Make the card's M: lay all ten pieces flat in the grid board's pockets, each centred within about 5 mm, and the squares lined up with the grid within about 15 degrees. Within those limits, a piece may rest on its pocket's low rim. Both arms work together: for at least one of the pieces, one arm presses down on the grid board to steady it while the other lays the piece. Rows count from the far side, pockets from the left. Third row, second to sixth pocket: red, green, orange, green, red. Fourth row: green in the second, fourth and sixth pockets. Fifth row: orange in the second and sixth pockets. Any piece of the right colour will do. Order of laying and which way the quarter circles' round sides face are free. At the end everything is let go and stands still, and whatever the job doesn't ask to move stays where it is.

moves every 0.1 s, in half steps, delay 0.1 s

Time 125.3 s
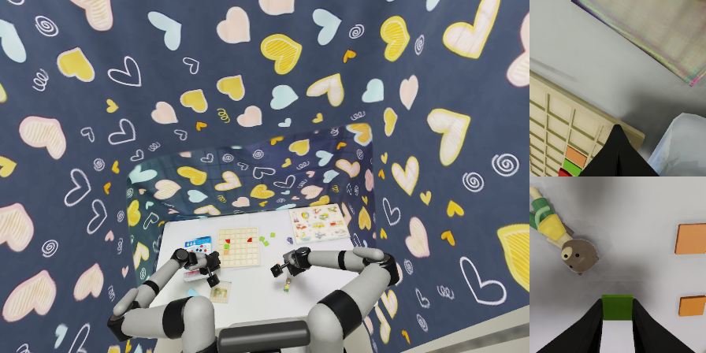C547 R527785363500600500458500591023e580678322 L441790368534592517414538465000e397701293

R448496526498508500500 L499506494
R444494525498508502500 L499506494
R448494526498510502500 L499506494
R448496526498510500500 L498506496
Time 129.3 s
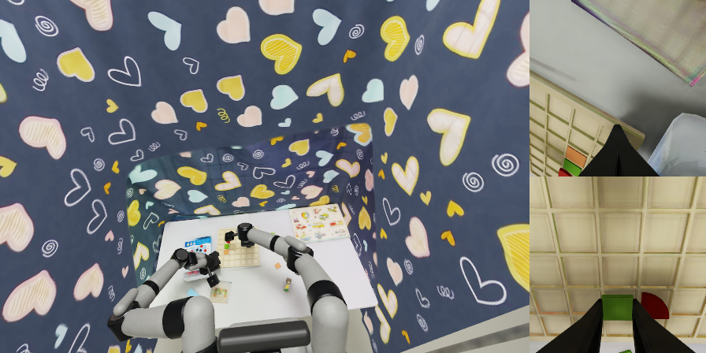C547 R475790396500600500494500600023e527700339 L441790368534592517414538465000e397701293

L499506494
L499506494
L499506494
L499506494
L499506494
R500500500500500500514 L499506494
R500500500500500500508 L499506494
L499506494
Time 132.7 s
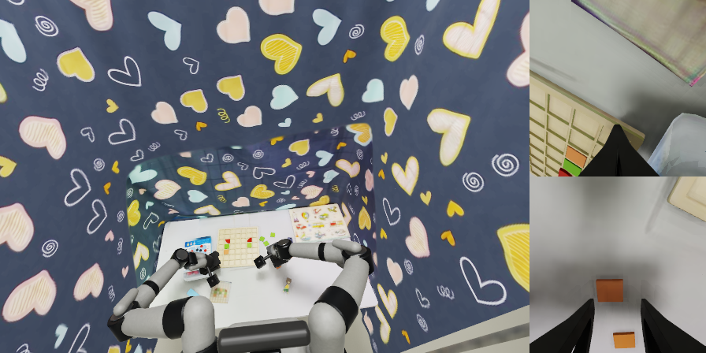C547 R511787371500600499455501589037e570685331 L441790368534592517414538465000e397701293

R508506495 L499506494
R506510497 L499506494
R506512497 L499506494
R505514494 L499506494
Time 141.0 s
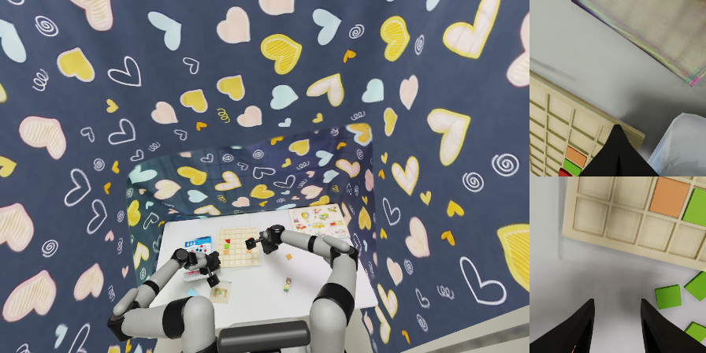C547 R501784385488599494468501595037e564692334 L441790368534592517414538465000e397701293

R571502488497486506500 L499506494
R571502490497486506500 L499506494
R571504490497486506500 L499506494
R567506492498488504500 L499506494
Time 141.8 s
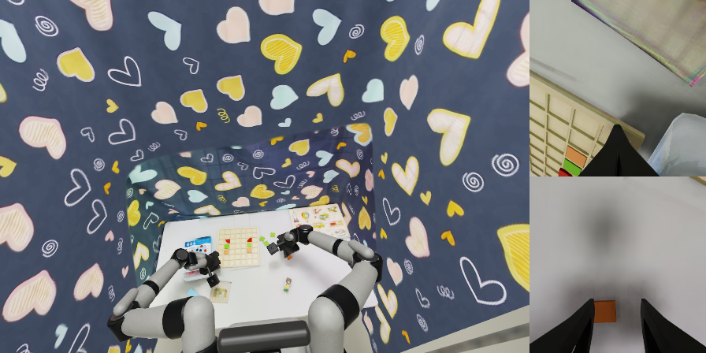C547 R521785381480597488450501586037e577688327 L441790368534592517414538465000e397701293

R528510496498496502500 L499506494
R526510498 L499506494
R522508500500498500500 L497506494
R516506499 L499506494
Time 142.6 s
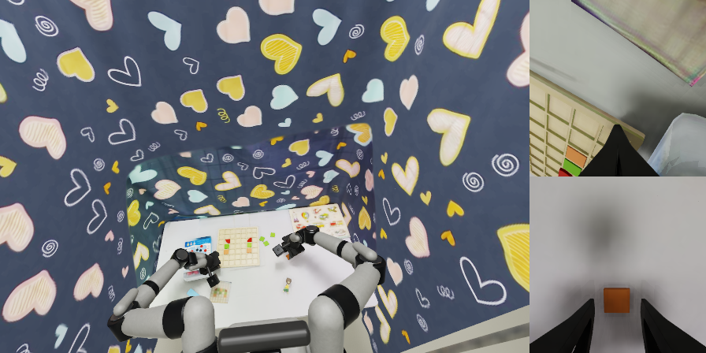C547 R525787381480597486448501585037e579688326 L441790368534592517414538465000e397701293

R504508500 L499506494
R502504502 L499506494
L497506494
L497506494
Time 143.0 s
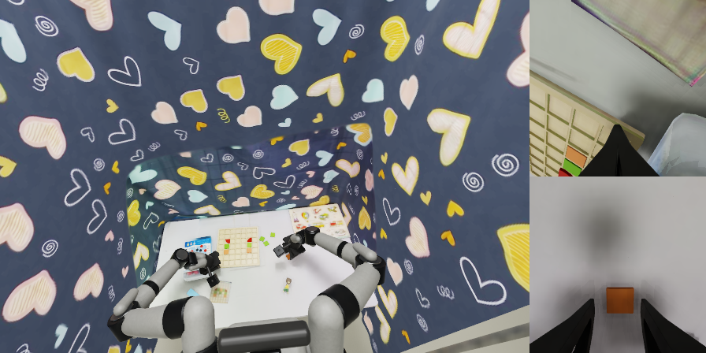C547 R525788381480597487448501585038e578690326 L441790368534592517414538465000e397701293

L499506494
L499506494
L499506494
L499506494
L499506494
L499506494
L499506494
L499506494
L497506494
R500510500500500500505 L499506494
R500520500500500500505 L499506494
R498520498 L499506494
R498516498 L497506494
R498506500500500500495 L499506494
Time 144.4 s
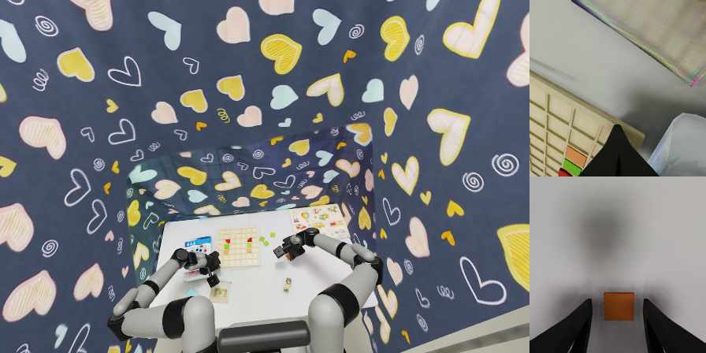C547 R525792381480597486448501585041e578691326 L441790368534592517414538465000e397701293

R500502500500500500495 L499506494
R500500500500500500492 L499506494
R500500500500500500492 L499506494
R500494500500500500492 L499506494
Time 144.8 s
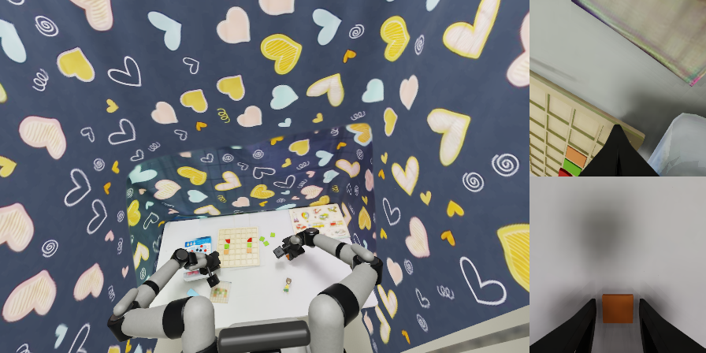C547 R525792381480597487448501585030e578691326 L441790368534592517414538465000e397701293

R500488500500500500492 L499506494
R490478503500502500492 L499506494
R479470506500504500492 L499506494
R465470511500508500492 L499506494
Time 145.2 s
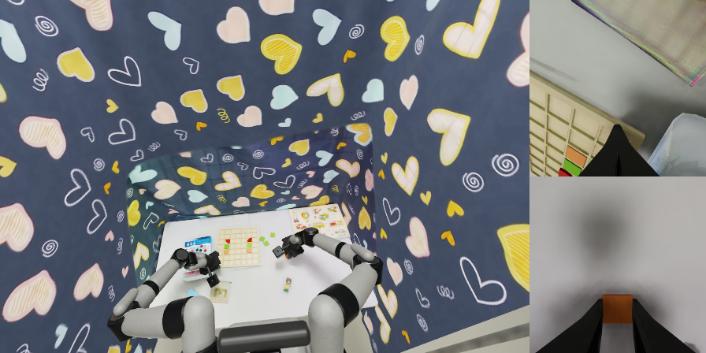C547 R523789382479597487449500586023e577691327 L441790368534592517414538465000e397701293

R455478514500510500495 L499506494
R439482513500510502495 L499506494
R435482512500510502506 L499506494
R438484515500510502500 L497506494
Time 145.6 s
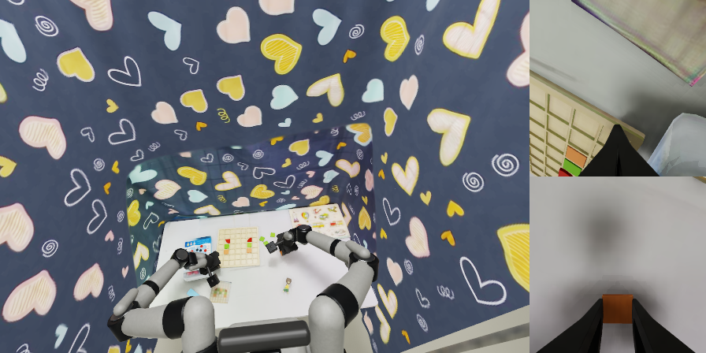C547 R513786385479597490457500590023e573691330 L441790368534592517414538465000e397701293

R440486517500510502500 L497506494
R440488515500512502500 L499506494
R442492515498512502500 L499506494
R442494515498512502500 L499506494
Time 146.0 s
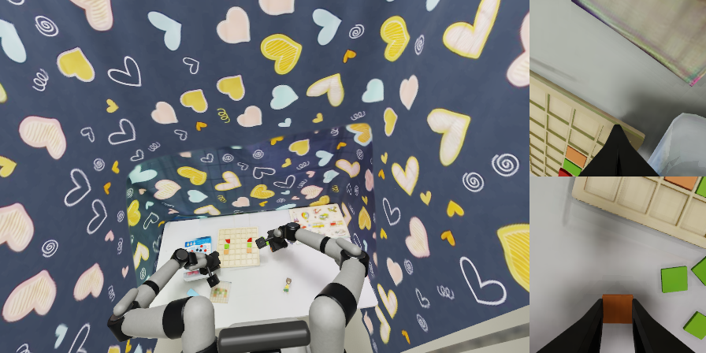C547 R503784389477597492462498593023e567693333 L441790368534592517414538465000e397701293

R442494515500512502500 L497506494
R441498509500512502500 L497506494
R443500511500512502500 L499506494
R442500515498512502500 L499506494
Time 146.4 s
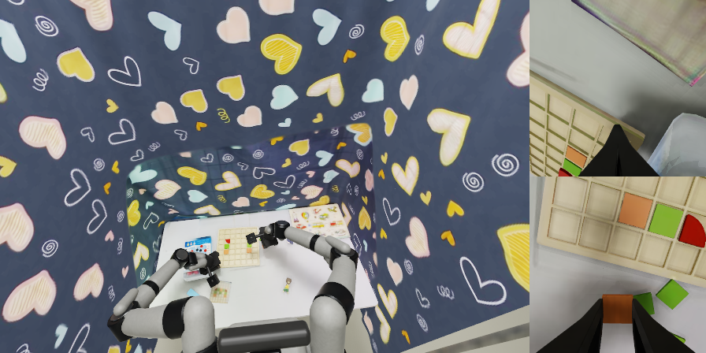C547 R492783393476597495470497595023e560696336 L441790368534592517414538465000e397701293

R440500515498512502500 L499506494
R441502513500510502500 L499506494
R441502511500510502500 L499506494
R445504513500512500500 L497506494
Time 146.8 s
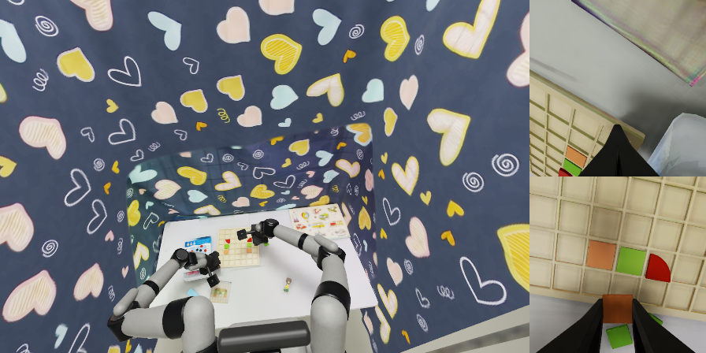C547 R480784397474597497479497598023e549700338 L441790368534592517414538465000e397701293

R444504515500512500500 L497506494
R441504513500510500500 L499506494
R439506513500510502500 L499506494
R443506511500510502500 L499506494
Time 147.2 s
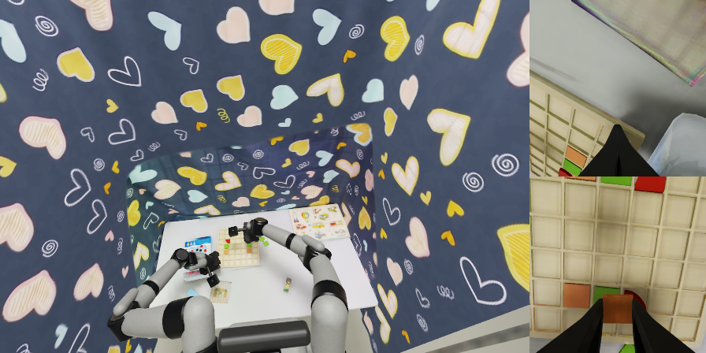C547 R471784400474597500486497599023e539702339 L441790368534592517414538465000e397701293

R453508508500508500500 L499506494
R463506507500506500500 L499506494
R471506506500506500500 L499506494
R478506504500506500500 L499506494
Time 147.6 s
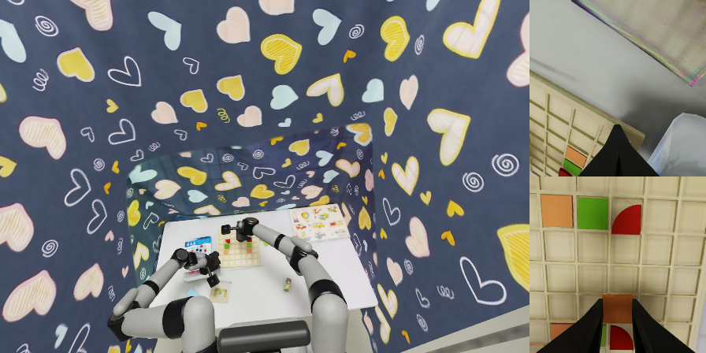C547 R463786402474597502491496600023e529703339 L441790368534592517414538465000e397701293

R482506502 L499506494
R484506503500504500500 L499506494
R488504503 L499506494
R490506499 L497506494
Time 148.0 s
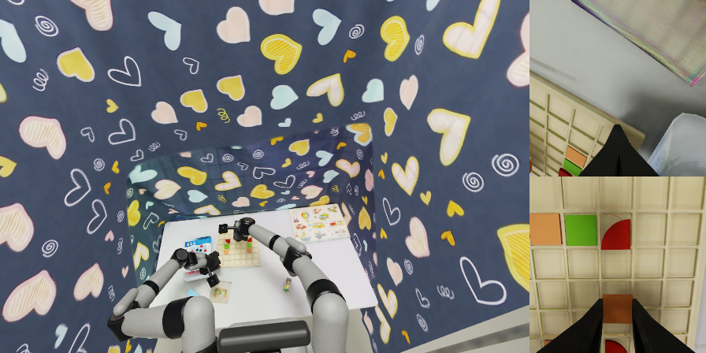C547 R460787403474597503494496600023e524703339 L441790368534592517414538465000e397701293

R496508498 L497506494
R500512498 L499506494
R502512500 L499506494
R500506500 L499506494
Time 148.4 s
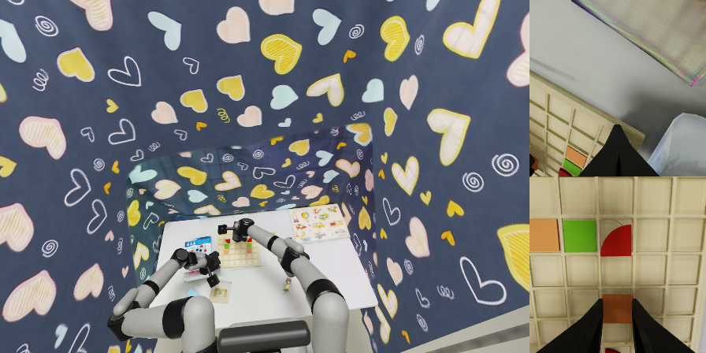C547 R460789403474597502494496600023e523704338 L441790368534592517414538465000e397701293

L499506494
R496498500 L499506494
L499506494
L499506494
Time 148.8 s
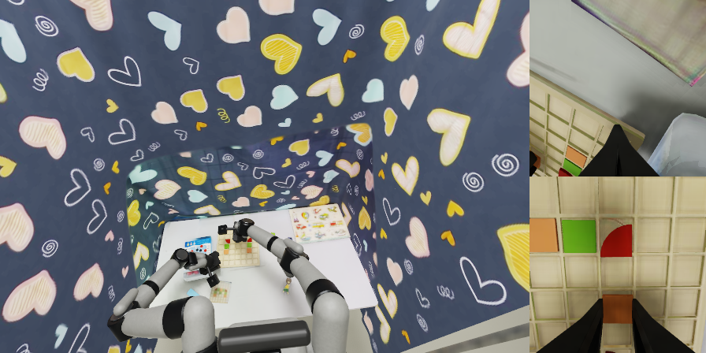C547 R460789403474597502494496600023e523704338 L441790368534592517414538465000e397701293

L499506494
L499506494
L499506494
L499506494
L497506494
L497506494
L499506494
L499506494
R500500500500500500514 L499506494
R500500500500500500510 L499506494
R500500500500500500506 L499506494
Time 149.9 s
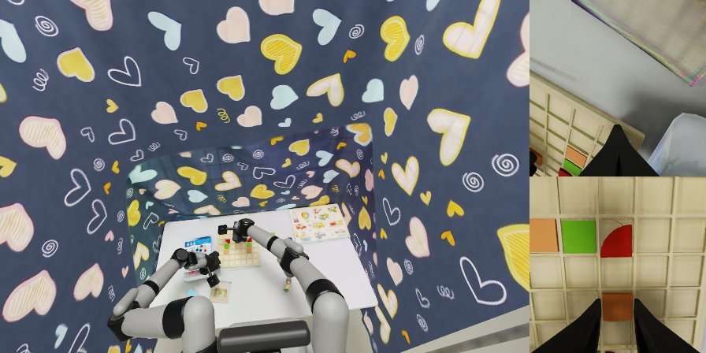C547 R460789403474597502494496600033e523704338 L441790368534592517414538465000e397701293

L499506494
L499506494
L499506494
R500488500 L497506494
R500478500 L499506494
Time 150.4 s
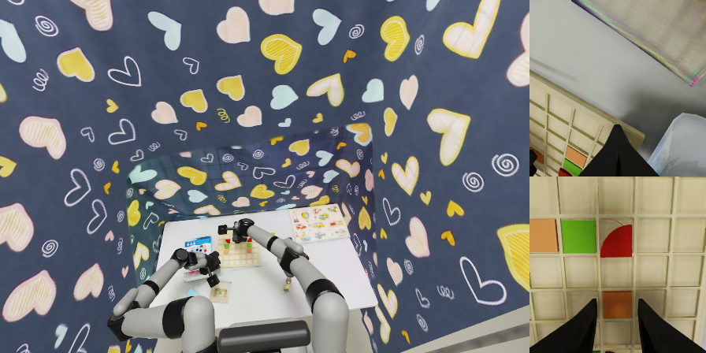C547 R460789403474597502494496600033e523703338 L441790368534592517414538465000e397701293

R520478504498502498500 L499506494
R543484508499506494500 L499506494
R565494512497510490500 L497506494
R567496512497510490500 L499506494
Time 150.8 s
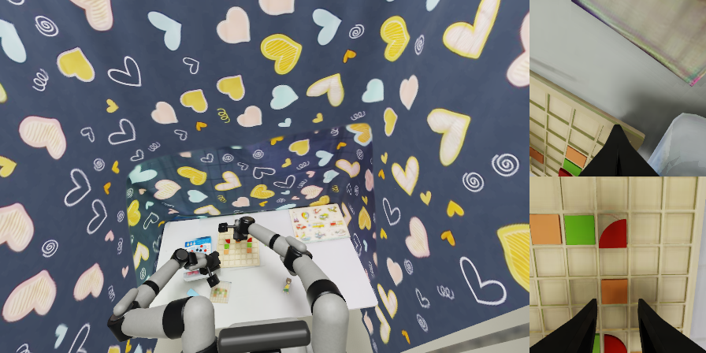C547 R465785404476597503497496600033e527702339 L441790368534592517414538465000e397701293

R563494512497508490505 L499506494
R561494509497506490505 L499506494
R562496507497508490506 L499506494
R564498508497508492500 L499506494
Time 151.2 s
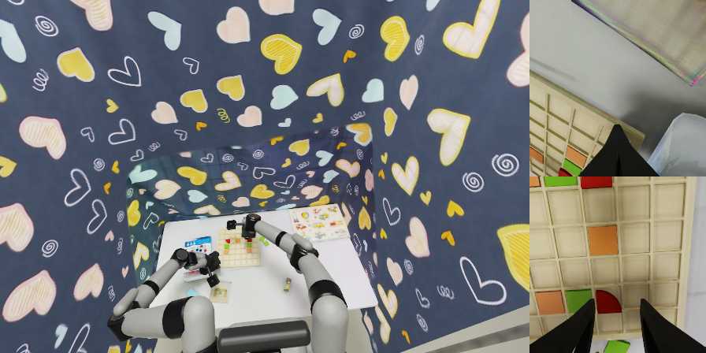C547 R477784407484599503502497600038e532700340 L441790368534592517414538465000e397701293

R564500508497508492500 L499506494
R563500510495508490500 L499506494
R563500510495510490500 L497506494
R561500509497508490500 L497506494
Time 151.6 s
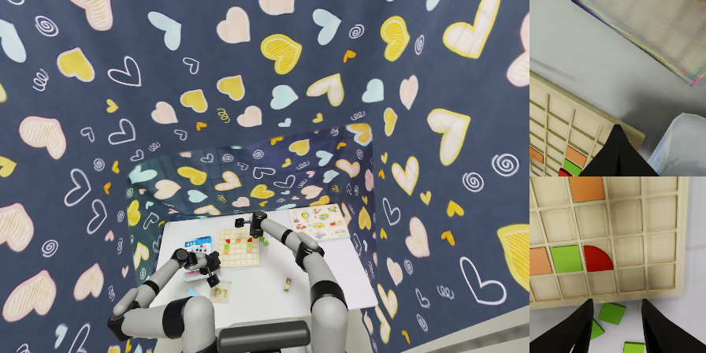C547 R486783408488599502506499600039e536698340 L441790368534592517414538465000e397701293

R567506510497510490500 L499506494
R570508508497510490500 L499506494
R565508510497510490500 L499506494
R555508509497508490500 L499506494
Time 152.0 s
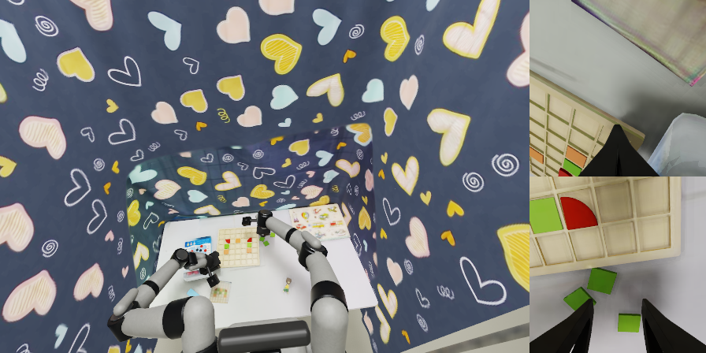C547 R497785410494600501511500599039e538697341 L441790368534592517414538465000e397701293

R544506506499506492500 L499506494
R532506503498504496500 L497506494
R528506504498504496500 L499506494
R526508502 L499506494
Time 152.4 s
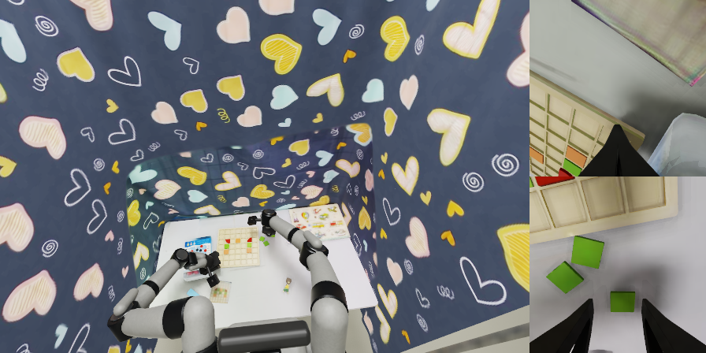C547 R504786412499600500515500599039e539697341 L441790368534592517414538465000e397701293

R522508500 L499506494
R514504499498502498500 L499506494
R514508501 L499506494
R508510499 L499506494
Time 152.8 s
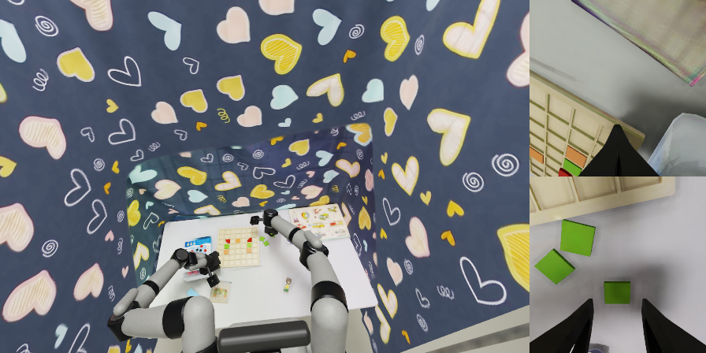C547 R507787413501600501516499599039e538697341 L441790368534592517414538465000e397701293

R498514496 L499506494
R495514493 L499506494
R496508496 L497506494
R500504498 L497506494
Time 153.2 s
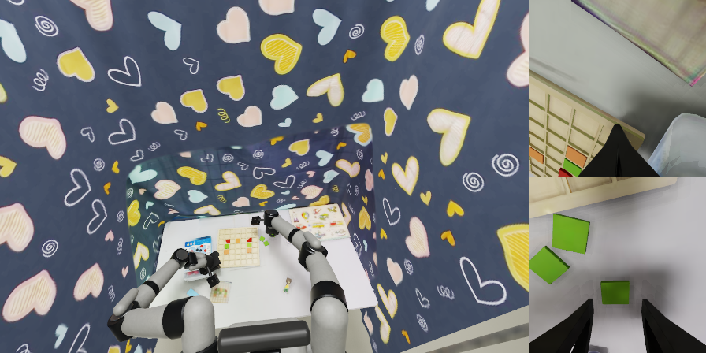C547 R507788412500600500516500599039e538698340 L441790368534592517414538465000e397701293

L499506494
R498502496 L499506494
R498502496 L499506494
L499506494
L499506494
L497506494
L497506494
L499506494
L499506494
L499506494
L499506494
R500510498 L497506494
R500520498500498500500 L497506494
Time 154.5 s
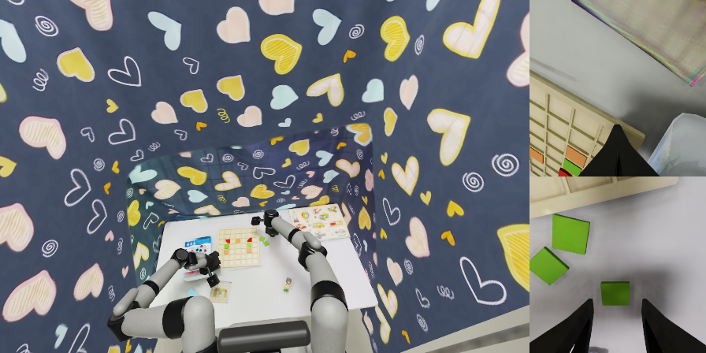C547 R507789412500600500516500599039e537699340 L441790368534592517414538465000e397701293

R502522496 L499506494
R500516500 L499506494
R498506504502498500495 L499506494
R498502504502498500495 L497506494
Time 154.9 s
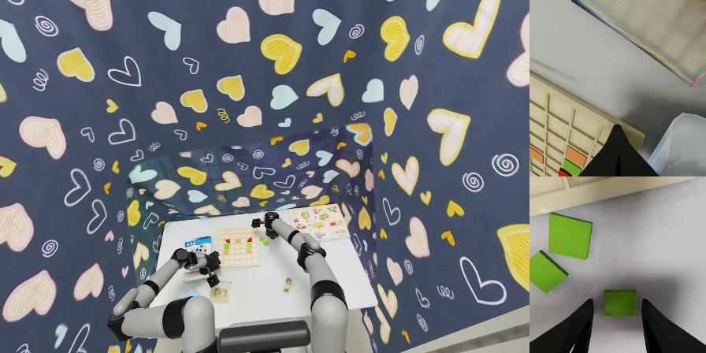C547 R507792411500600499515501599038e537700340 L441790368534592517414538465000e397701293

R498502502500500500492 L499506494
R500502500500500500492 L499506494
R498496500500500500492 L497506494
R500488500500500500492 L497506494
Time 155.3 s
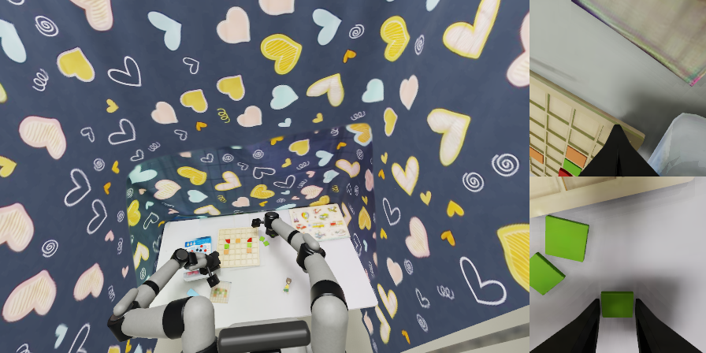C547 R507792412500600500515500599026e537700340 L441790368534592517414538465000e397701293

R492476499500498500492 L497506494
R490468499502498498492 L499506494
R474470498504496500495 L499506494
R458478494504494500495 L499506494
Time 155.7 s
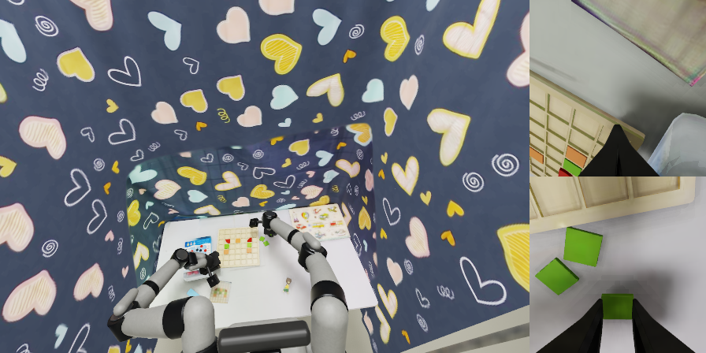C547 R502788410499600500512500599023e537699340 L441790368534592517414538465000e397701293

R453486492504494500506 L497506494
R445486491506492503500 L499506494
R435484490506490503500 L499506494
R437488488504492502500 L499506494
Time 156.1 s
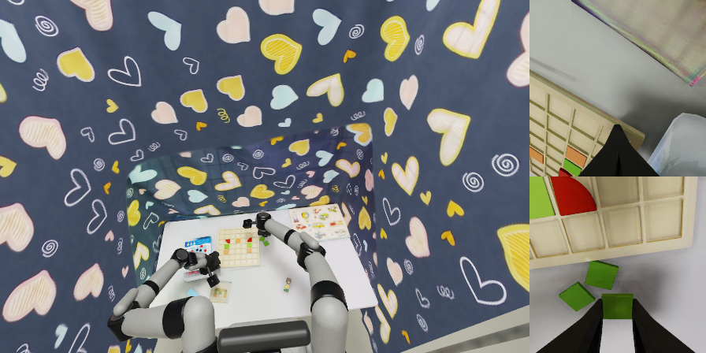C547 R493786408498600503507498600023e535698340 L441790368534592517414538465000e397701293

R439490491504492502500 L497506494
R443492491506492501500 L499506494
R443496491506492501500 L499506494
R443500489506492501500 L499506494
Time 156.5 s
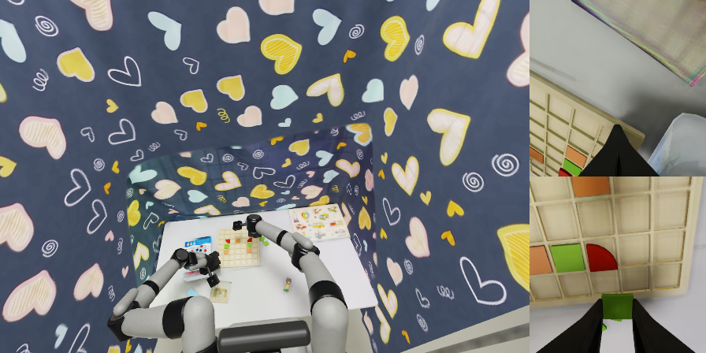C547 R480784406496600506501494600023e529699340 L441790368534592517414538465000e397701293

R449504489504492500500 L499506494
R457504492504494500500 L499506494
R466504493502496500500 L497506494
R472506496502496500500 L499506494
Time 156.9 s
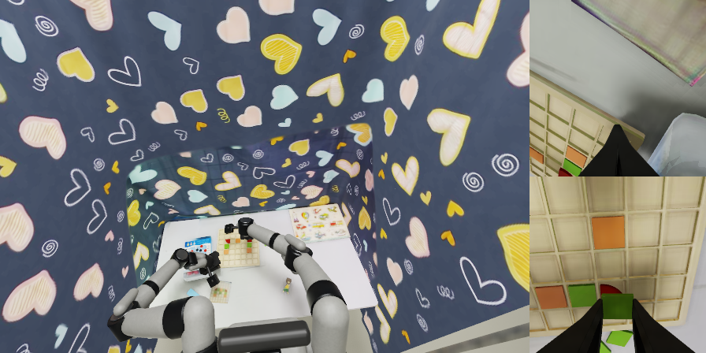C547 R472786404496600507497492600023e524700339 L441790368534592517414538465000e397701293

R476508496 L499506494
R480506498502496500500 L497506494
R482504498 L499506494
R488502501 L499506494
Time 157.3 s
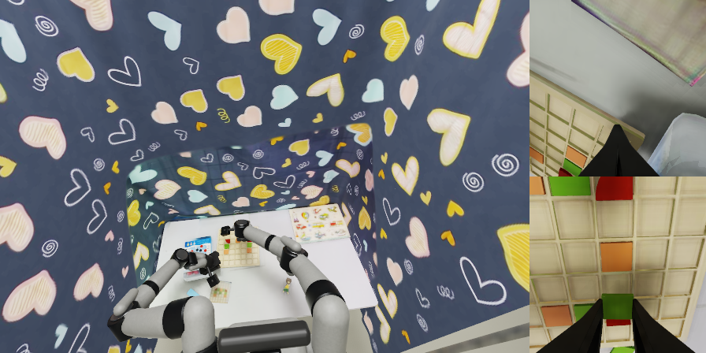C547 R469787403496600508495492600023e521700338 L441790368534592517414538465000e397701293

R494506501 L499506494
R496510502 L497506494
R500512502 L499506494
R500510500e502510498 L499506494
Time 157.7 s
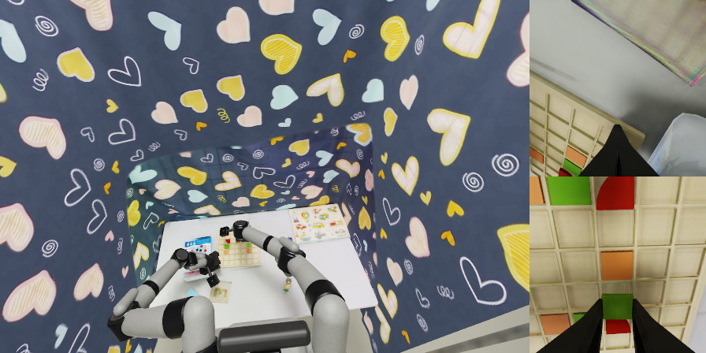C547 R468789403496600508495492600023e520701338 L441790368534592517414538465000e397701293

R498504502 L499506494
L497506494
L499506494
L499506494
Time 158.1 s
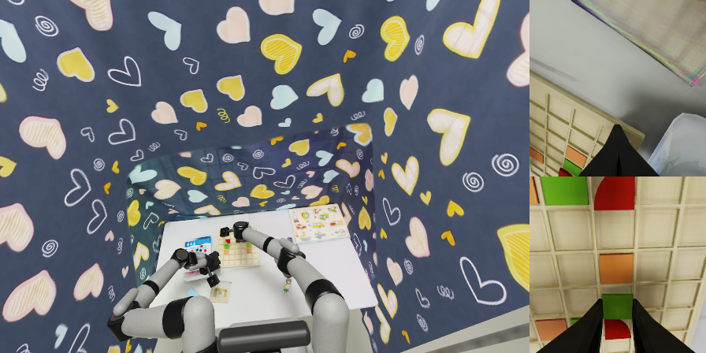C547 R468789403496600509495491599023e520702338 L441790368534592517414538465000e397701293

L499506494
L497506494
L497506494
L499506494
L499506494
L499506494
L499506494
L499506494
L497506494
R500500500502500500514 L497506494
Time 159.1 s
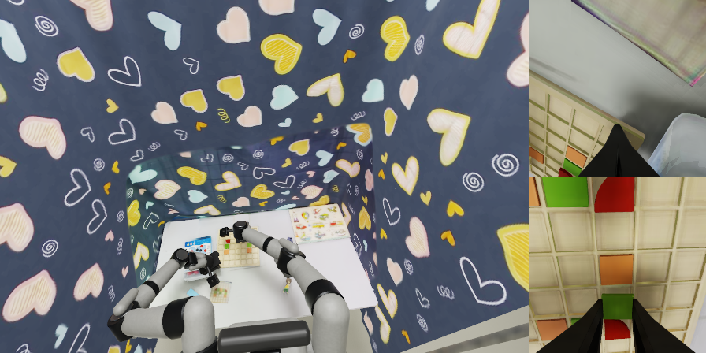C547 R468789403496600508495491599023e520702338 L441790368534592517414538465000e397701293

R500500500502500500510 L499506494
R502500500500500500505 L499506494
L499506494
L497506494
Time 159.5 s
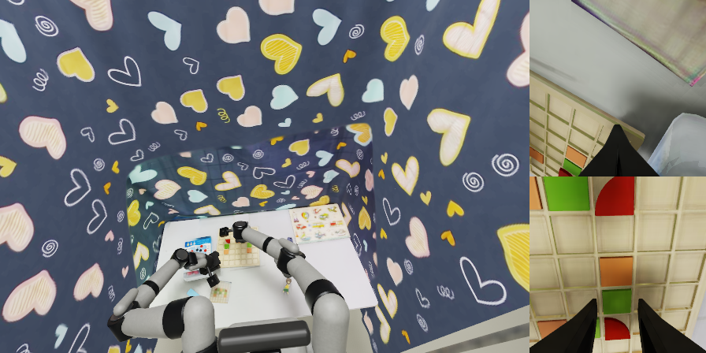C547 R467789403495600509494491599032e520702338 L441790368534592517414538465000e397701293

L497506494
R502490500 L499506494
R504480500 L499506494
R520476504499510506500 L499506494
R536476507499520510500 L497506494
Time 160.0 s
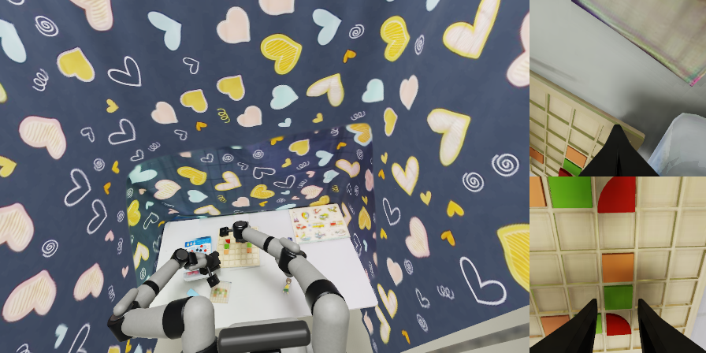C547 R468785403492599508498492600032e525702339 L441790368534592517414538465000e397701293

R561486511497526510504 L497506494
R571492512497530512500 L497506494
R569496512497530512505 L499506494
R564502508495528512500 L499506494
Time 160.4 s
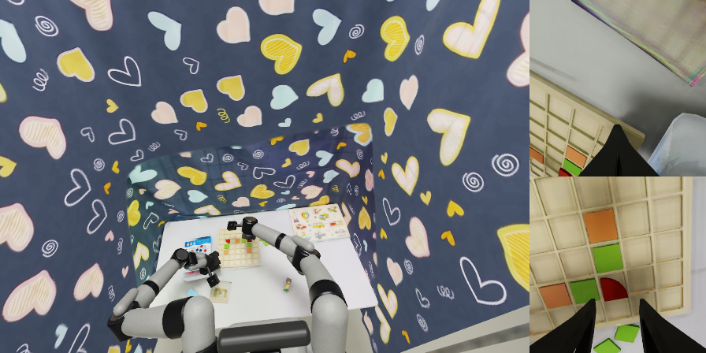C547 R479783405487599509516493599036e535703339 L441790368534592517414538465000e397701293

R558510503495526512500 L499506494
R550510502497524510500 L499506494
R540510501497520508500 L497506494
R528512498497514508500 L499506494
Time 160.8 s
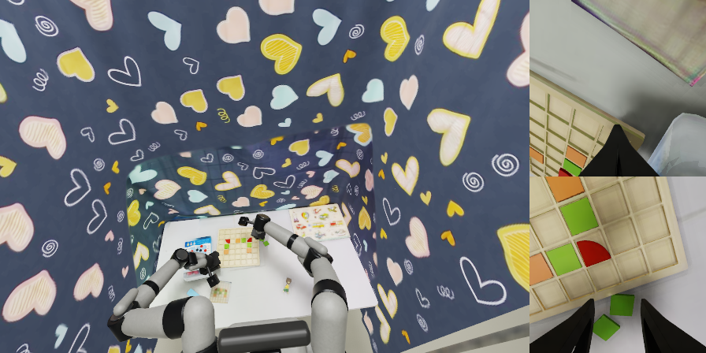C547 R489784406481598510533497594037e545707338 L441790368534592517414538465000e397701293

R520512500497512506500 L499506494
R518512500497510506500 L499506494
R512510499498508504500 L497506494
R512508499498506504500 L497506494
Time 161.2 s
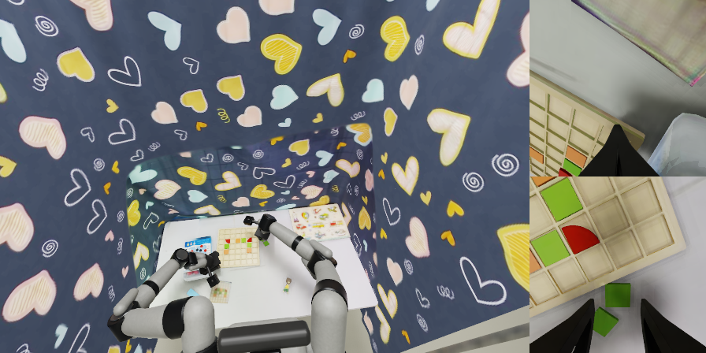C547 R492786406479597510538499592037e547709337 L441790368534592517414538465000e397701293

R504508498 L499506494
R504510500 L499506494
R500514500 L497506494
R498512500 L497506494
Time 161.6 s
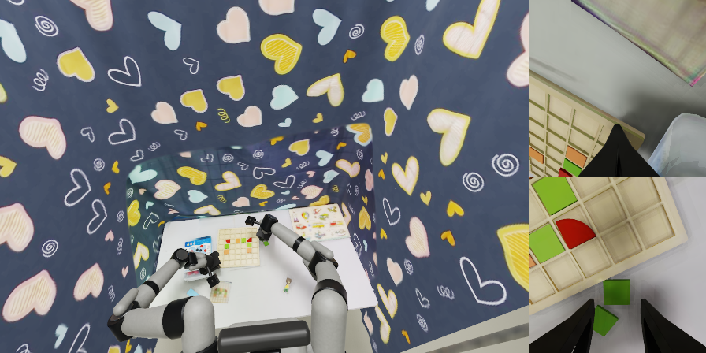C547 R493788406478597509540501592037e548710337 L441790368534592517414538465000e397701293

R498508500 L499506494
R494500501 L499506494
R494498503 L499506494
R494498501 L497506494
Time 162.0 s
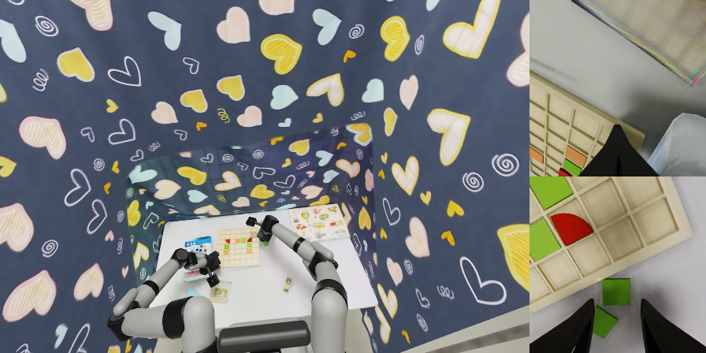C547 R493789406478597509540501592037e548711337 L441790368534592517414538465000e397701293

R494498501 L497506494
R496498502 L497506494
R496498502 L499506494
L499506494
L499506494
L499506494
L499506494
